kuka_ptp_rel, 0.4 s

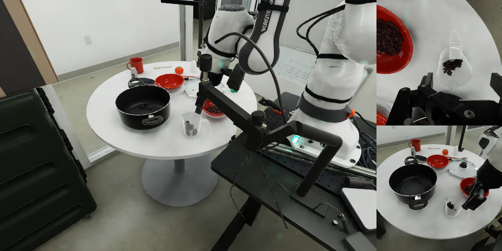R joints 22 7 -9 -168 -25 186 19, 347 126 155, 19 7 -98, -35 94 0, 88. Camera -37 629 597, 51 -56 -65, -74 -67 0

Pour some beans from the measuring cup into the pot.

PTP_REL {A1 0.19, A2 -0.08, A3 -0.25, A4 -0.09, A5 0.03, A6 -0.04, A7 -0.04}
